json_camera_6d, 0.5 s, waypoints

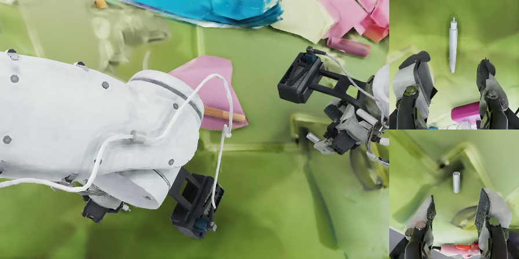R 204 7 774, -28 27 92, 54 -75 39, 52. L -115 78 655, -29 29 91, -40 83 -39, 52. Camera 699, 28 -28 -92
{"right": {"position": [0.204, 0.007, 0.774], "rotation": [-0.795, -0.603, -0.060, 0.539, -0.749, 0.385], "gripper": 0.052}, "left": {"position": [-0.115, 0.078, 0.655], "rotation": [0.868, 0.481, 0.122, -0.403, 0.827, -0.391], "gripper": 0.052}}

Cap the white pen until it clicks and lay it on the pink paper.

{"right": {"position": [0.197, 0.017, 0.803], "rotation": [-0.800, -0.597, -0.061, 0.530, -0.750, 0.397], "gripper": 0.036}, "left": {"position": [-0.126, 0.084, 0.680], "rotation": [0.848, 0.521, 0.099, -0.448, 0.803, -0.393], "gripper": 0.036}}
